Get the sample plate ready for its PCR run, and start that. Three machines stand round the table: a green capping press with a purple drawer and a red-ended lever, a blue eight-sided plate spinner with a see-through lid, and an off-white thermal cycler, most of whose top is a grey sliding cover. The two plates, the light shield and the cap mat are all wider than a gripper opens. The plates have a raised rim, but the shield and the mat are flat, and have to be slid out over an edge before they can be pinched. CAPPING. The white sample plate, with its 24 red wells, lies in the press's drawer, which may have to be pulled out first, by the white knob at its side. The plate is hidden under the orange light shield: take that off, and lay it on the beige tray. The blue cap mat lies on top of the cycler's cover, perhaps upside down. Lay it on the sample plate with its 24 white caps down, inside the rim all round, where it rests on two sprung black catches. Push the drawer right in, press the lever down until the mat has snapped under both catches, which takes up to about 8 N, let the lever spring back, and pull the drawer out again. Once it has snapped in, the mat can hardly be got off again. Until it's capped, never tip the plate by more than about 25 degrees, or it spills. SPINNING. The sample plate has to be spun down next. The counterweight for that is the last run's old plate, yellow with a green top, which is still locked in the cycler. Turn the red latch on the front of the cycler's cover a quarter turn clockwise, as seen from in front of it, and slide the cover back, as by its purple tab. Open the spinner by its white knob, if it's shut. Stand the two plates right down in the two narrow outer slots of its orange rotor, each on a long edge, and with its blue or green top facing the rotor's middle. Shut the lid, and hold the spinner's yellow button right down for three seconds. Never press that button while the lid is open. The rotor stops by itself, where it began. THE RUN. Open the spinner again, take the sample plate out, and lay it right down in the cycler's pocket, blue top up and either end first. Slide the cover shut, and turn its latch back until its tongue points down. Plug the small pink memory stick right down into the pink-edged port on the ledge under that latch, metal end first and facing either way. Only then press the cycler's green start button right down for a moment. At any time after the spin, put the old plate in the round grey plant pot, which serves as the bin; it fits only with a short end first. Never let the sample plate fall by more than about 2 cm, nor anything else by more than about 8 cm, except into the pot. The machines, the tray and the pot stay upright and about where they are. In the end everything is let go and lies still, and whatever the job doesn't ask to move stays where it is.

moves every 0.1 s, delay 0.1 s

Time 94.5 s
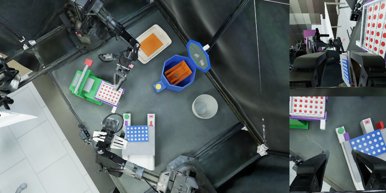C581 R472776255516586549596498471050 L470772300457523413488403481036

R525500480484493502500 L502495494480511459500
R530502477481491503500 L501496495475514449500
R531505477481491504500 L501496496474515447500
R531511476481492504500 L502495496474515447500
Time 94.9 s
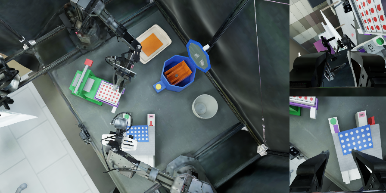C581 R481773249509593534598498480050 L472771299457523413449414502036

R530515475480492503500 L502495496474515446500
R527520477481492503500 L502496496474514446500
R525523479483493502500 L502496496474514446500
R518524483487495502500 L503496496474514446500
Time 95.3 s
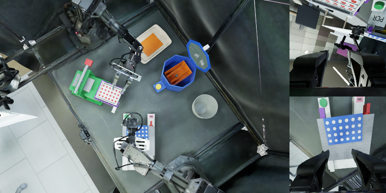C581 R492776240501599512600500494050 L471771298457523413410478539036

R513524486490497501500 L503496496474514446500
R506524491493499500500 L503496497473515445500
R503525495495500500500 L502496496473515445500
R501524498497500499500 L502495496473515445500
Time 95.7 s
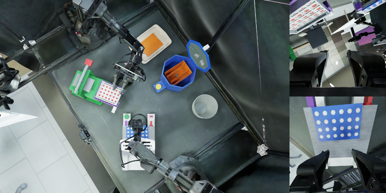C581 R496782236498600503600502497050 L471772299457523413429550549036

R501524498 L502495497474514445500
R501522498498500498500 L502495496473515445500
R501519498 L502493496473515444500
R501515498498500498500 L512497486482503463500
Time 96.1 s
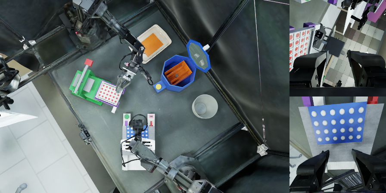C581 R496787236497600503600503497050 L472773299457523413486594532036

R501512498497500498500 L522502475491491482500
R501511498497500498500 L521503475495488493500
R501510498497500498500 L522505473496487495500
R501509499498499498500 L525506471496484496500
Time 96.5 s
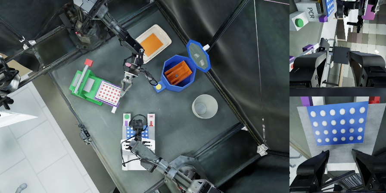C581 R496788236497600503600503497050 L478775293470522407504598521036

R501510498498500498500 L522507475497486497500
R501507501 L522506474497486497500
R501504504 L524507471496485496500
R500502506 L521505474497487496500
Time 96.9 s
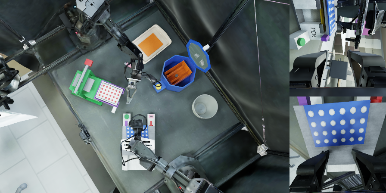C581 R497790236498600501600502497050 L487779285488519402500598519036

R500502509 L519504473497488496500
R500501511 L520504473497489496500
R500502510 L515502478497493496500
R500502511 L510502480498496496500
